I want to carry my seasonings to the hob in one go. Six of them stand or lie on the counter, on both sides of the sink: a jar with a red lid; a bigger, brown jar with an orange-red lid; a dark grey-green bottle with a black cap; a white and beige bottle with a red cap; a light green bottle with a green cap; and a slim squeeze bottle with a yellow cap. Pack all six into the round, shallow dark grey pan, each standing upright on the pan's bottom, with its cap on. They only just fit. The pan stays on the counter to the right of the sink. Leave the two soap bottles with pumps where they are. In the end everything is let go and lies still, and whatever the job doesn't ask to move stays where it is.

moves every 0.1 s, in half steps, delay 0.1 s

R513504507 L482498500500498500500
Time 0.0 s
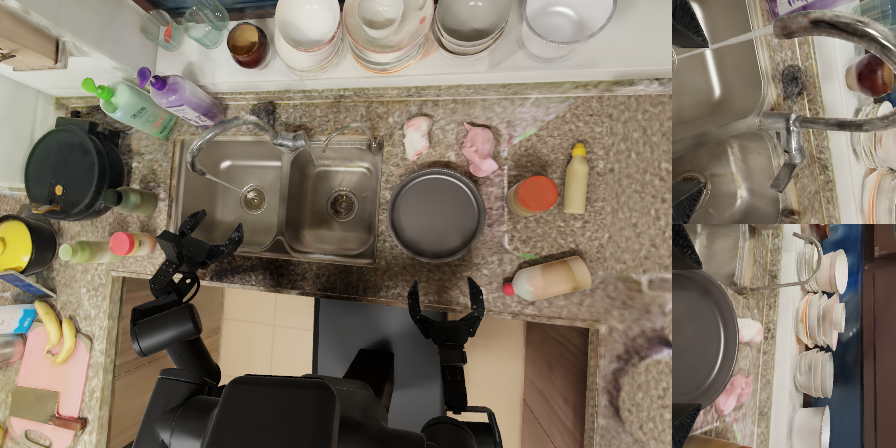C576 R510714242492526596600500508108e516662102 L375717278527559576594501466109e371705157

R527506517 L464498499500496500500
R547512531e568526525 L430496497500494504500
R562516540e587532534 L406494493497492506500
R577522554496504498500 L381488481493492511493
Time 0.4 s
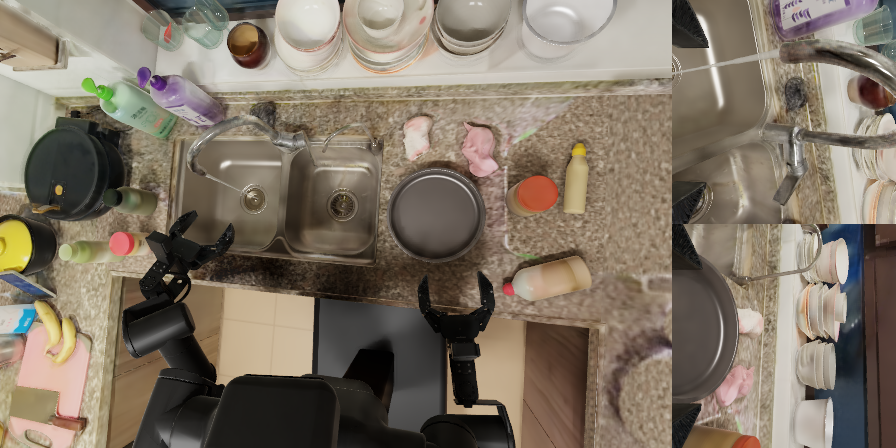C576 R517716246492526596600501507108e522666105 L366716277525559577595502468109e369704157

R594526563494514499500 L370482470486494517493
R600522570490526501500 L365474463488490517491e425454487
R602524570484536500500e536570566 L367468459493488513494
R596514571484536500500e539574578 L366488455505478507500
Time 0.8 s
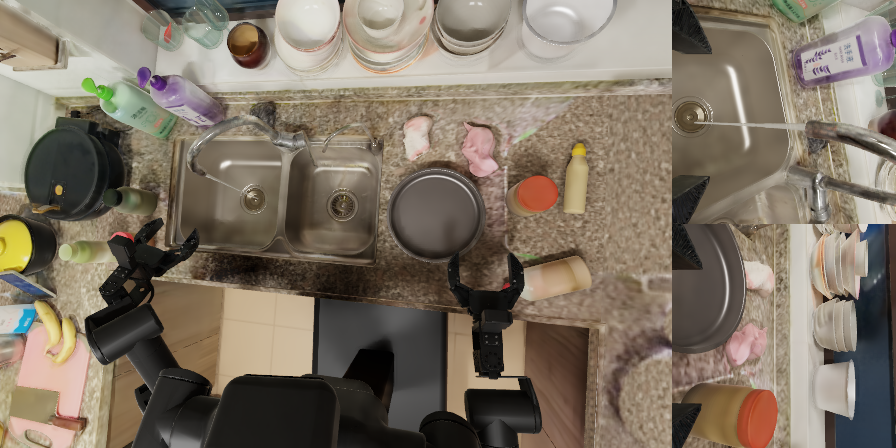C576 R537724257506536593600503492108e530678115 L341712271515567573596508472101e358698156

R594514571484534500500 L368506455516470502500
R585510562488532499500 L388532453516462496500
R571504555490526499500 L407536461518460496500
R549504539492518501500 L442530474515470495500
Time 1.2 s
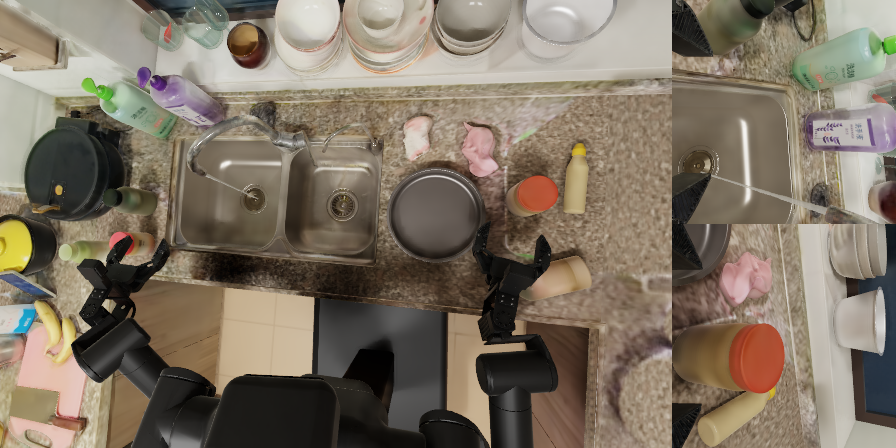C576 R555729269528548583595500468108e535692130 L317714263498559581599511495099e365700151

R537496530498512500500 L461522482508480497500e537510493
R519498514500506502500e510508521 L481508492506490501500e513500491
R506500505e509500507 L493504493
L498502496
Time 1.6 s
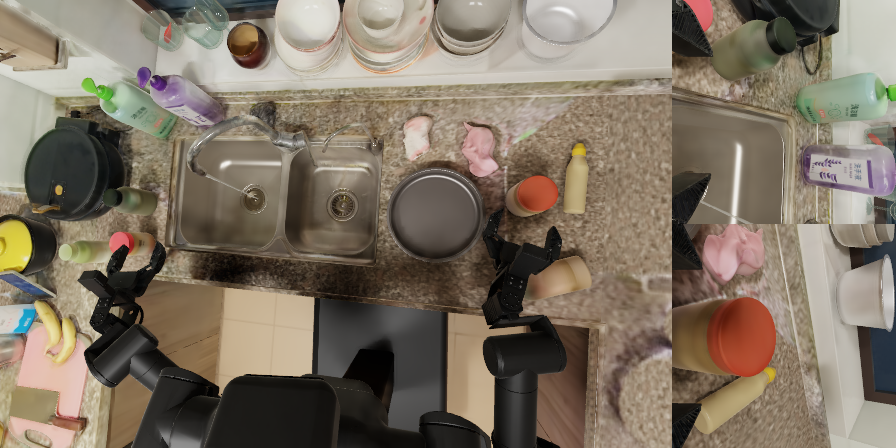C576 R561730273534550580592500461108e536697139 L310717260488554583599510507099e373702150

hold
hold
R505508511 L490506495502494500500
R510516521 L483510492504488498500
R514526540 L471520487508478499500
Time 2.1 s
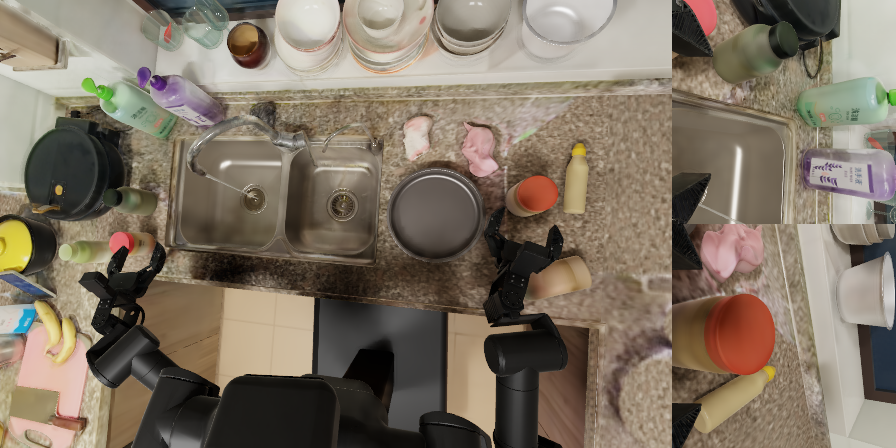C576 R562731275534550580592500461108e537698141 L309718260486553584599510510099e375703149

R519534554498500498500 L461524482510472499500e543510496
R519534556 L460534478512464497500e536498477
R515526552 L454538474514458499500
R511518537502500500491 L464544475512458497500
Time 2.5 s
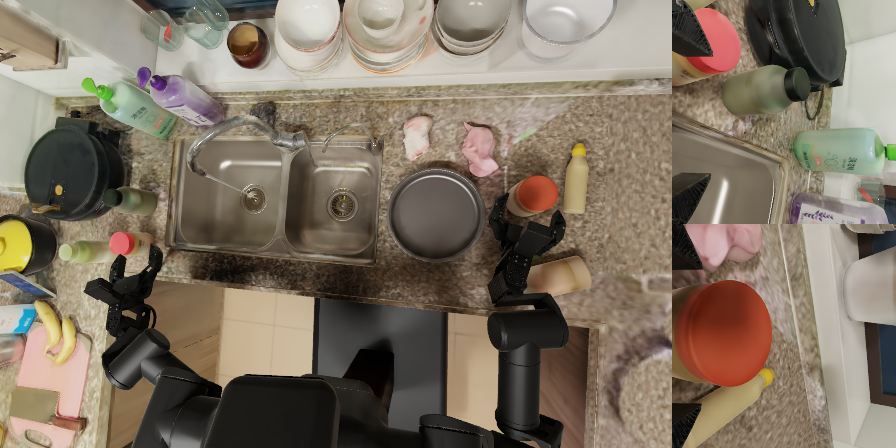C576 R566738284535551579592499460108e539701149 L300722256466545582593508535099e382704148

R507514529502500500491 L466544475510456499500
R502508516500498500460 L472540481510458499500e497482472
R501502508500498500460 L477540484508460499500
R502500502500500500460 L483528490506468501500
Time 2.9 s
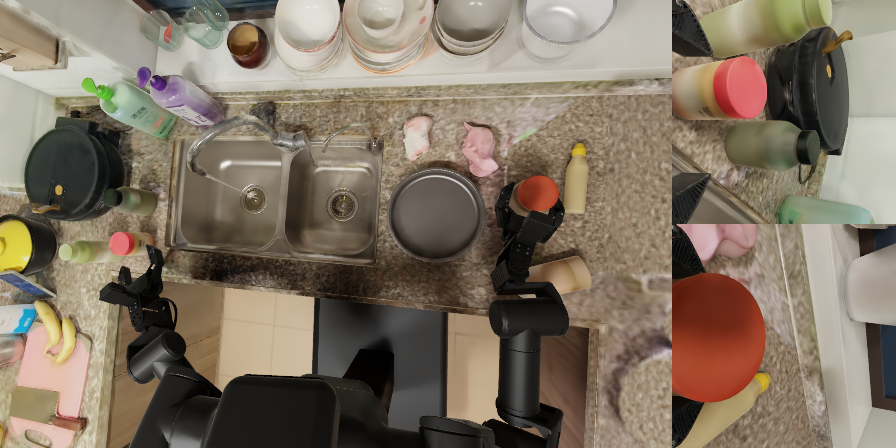C576 R567740289534550579592499461090e539702154 L291730251439538570576503565099e383700141

R500502500500500500460 L490520497506476499500e499504506
R500502500500500500460 L490516497506480499500e493502505
R500502500500500500460 L492512499504484500500
L498508502502492500500
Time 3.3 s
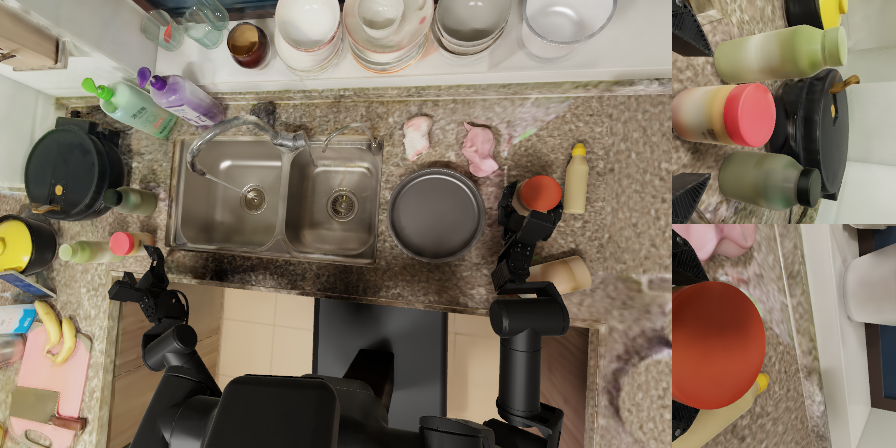C576 R567740289534550580592499461085e540702154 L288733249427535559563500578099e384701142

L504504504e496500500
L502502502e492496495
hold
hold
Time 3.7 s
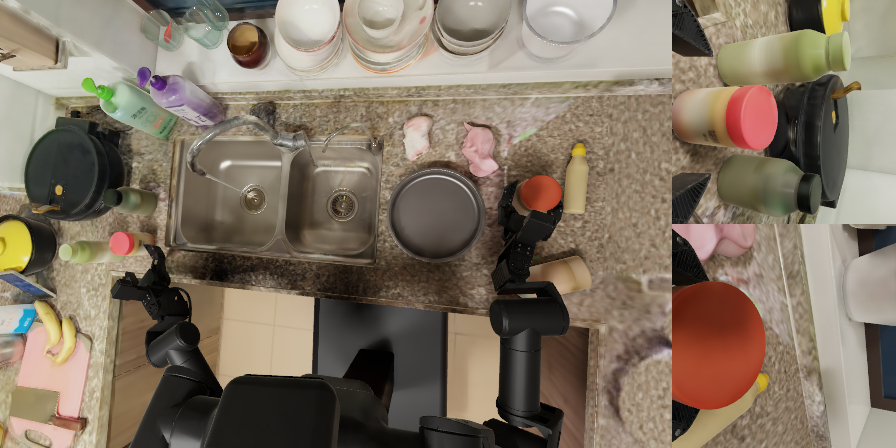C576 R567740289534550580592499461085e540702154 L288734249426535557561500579099e383701142

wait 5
R498488500
R496472500
R480450502500496500490
R467430507504490498490
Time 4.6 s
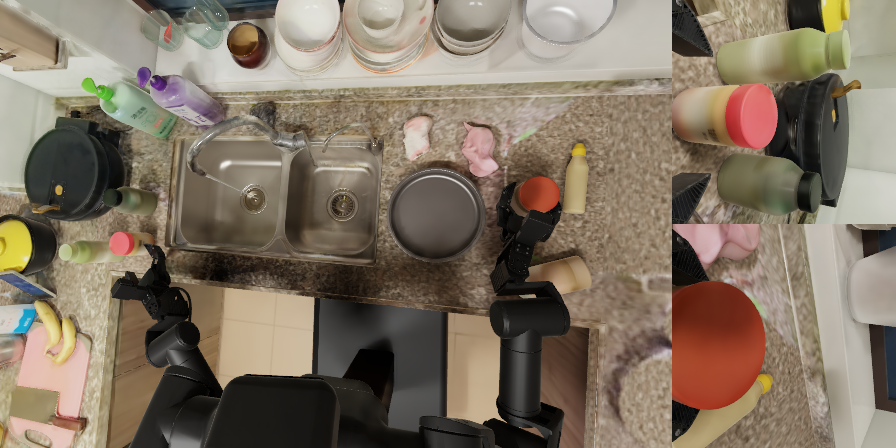C576 R566739288533553578592499462085e540702154 L288734249426535557561500579099e383701142

R443412511506482499490
R423412507504478498490
R405420511506472499490
R396430514506468497490
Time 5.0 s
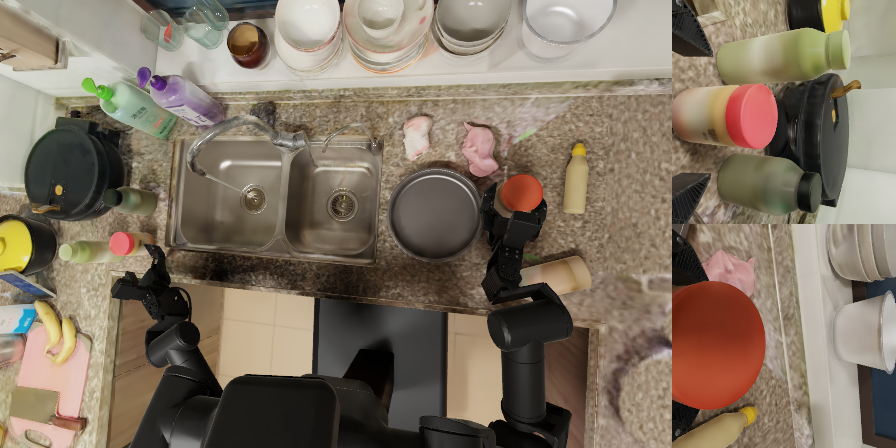C576 R551727288522553582597500474085e543700154 L288734249426535557561500579099e383701142

R386458517506466499490
R381478521506464499490
R400500517504468498490
R418508516504472500490
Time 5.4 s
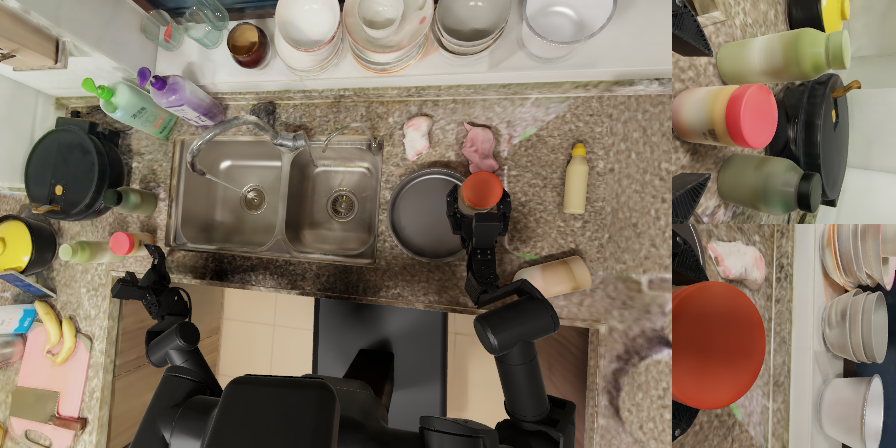C576 R529723290502552585600499498085e546698156 L288734249426535557561500579099e383701142

R449512511504480500490
R467508509504486498490
R487498507504494498490
R493490505
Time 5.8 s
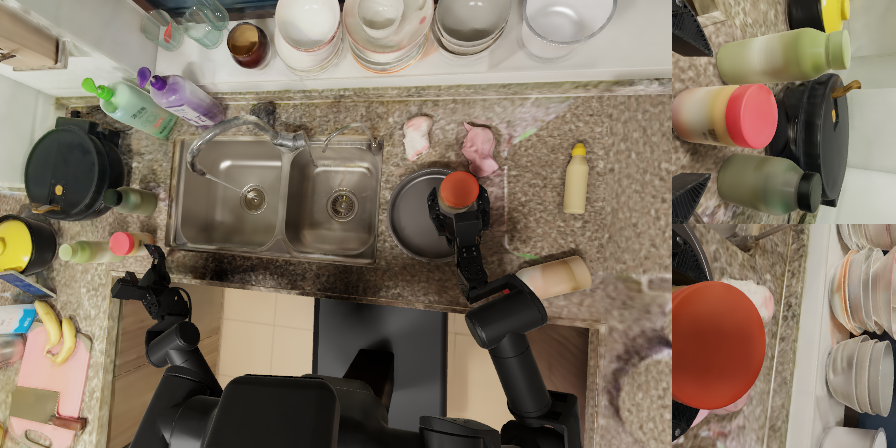C576 R519728291491552585599499511085e549697158 L288734249426535557561500579099e383701142

R501482506
R499484506
R501482506
R501482506
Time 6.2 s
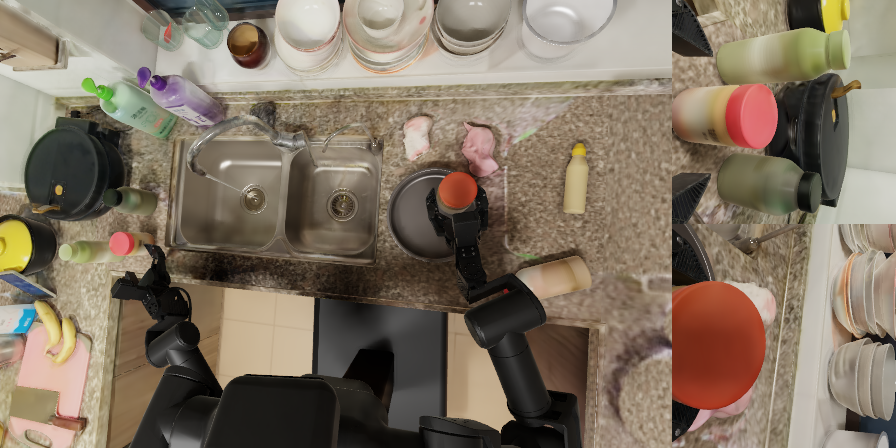C576 R518728291490552585599499512085e549697158 L288734249426535557561500579099e383701142

R501484506
R500490504
R500494502
hold
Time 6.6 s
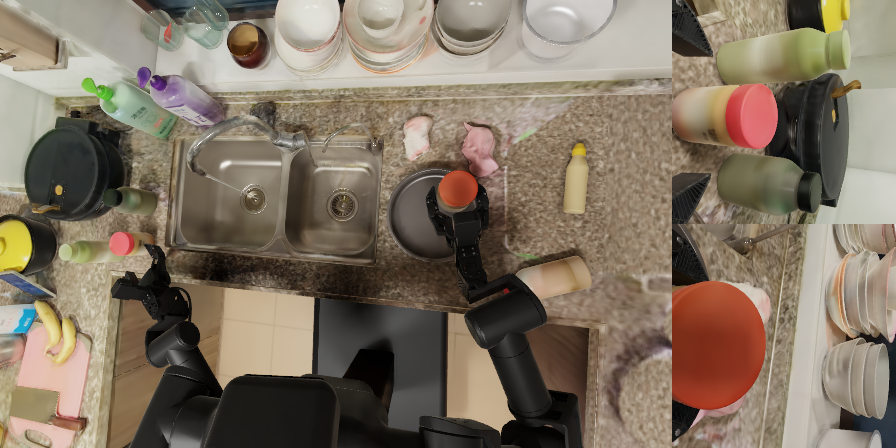C576 R518726292490550586599499512085e549697158 L288734249426535557561500579099e383701142

hold
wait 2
R500510500
R498520500498498500490
R496532496
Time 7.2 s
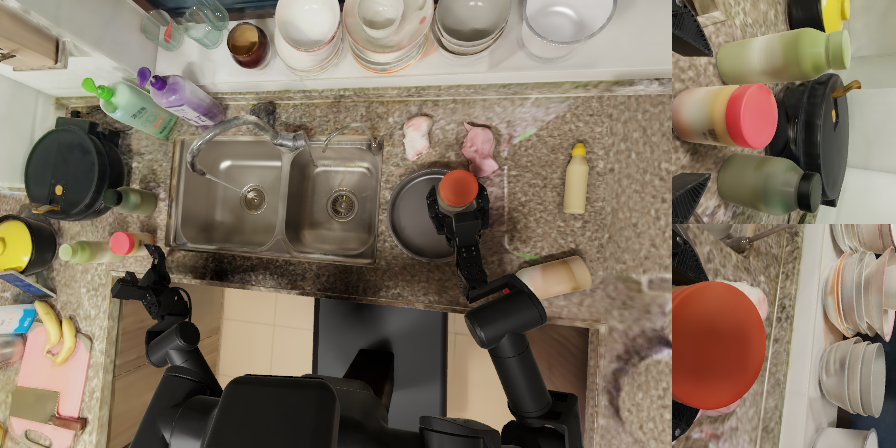C576 R518727293490550586599499512085e549697158 L288734249426535557561500579099e383701142

R498532498
R498540496
R496546496
R494542495
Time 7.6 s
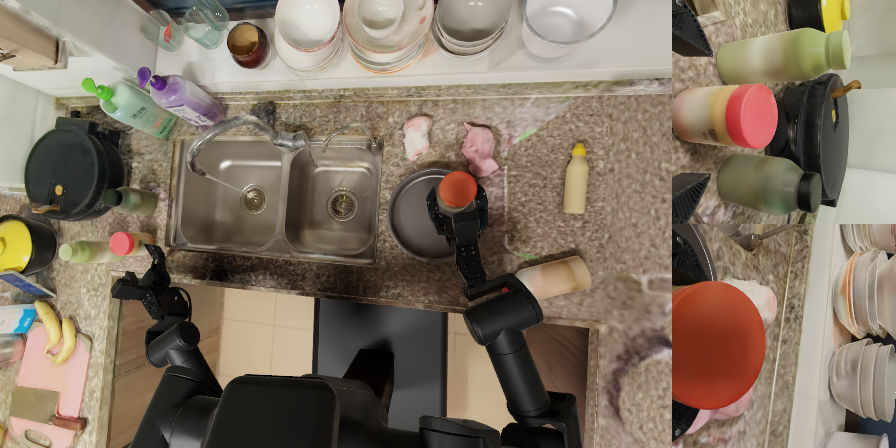C576 R519732293490550586599499512085e549697157 L288734249426535557561500579099e383701142

R494534495
R496526498
R496524498
R496514498
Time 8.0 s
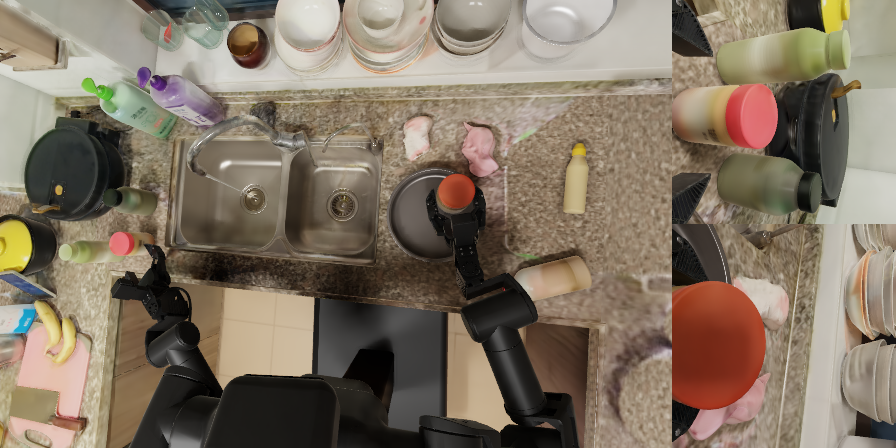C576 R518738292490550586599499513085e548697156 L288734249426535557561500579099e383701142

R496508498
R498506498
R498506498
R498506498
R498506498
R498504498
R498504498
R498504498
R500504498
R500504498
R500504498
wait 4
L489504509
L478508518
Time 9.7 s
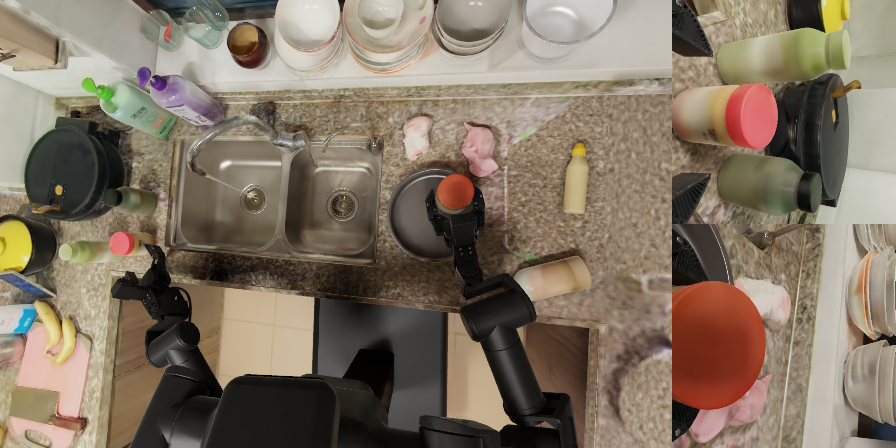C576 R518739292490550586599499513085e548697156 L287734250426535557561500579099e382701143

L463512533e444498521
L450516541e429494527
L452518540
L458520536
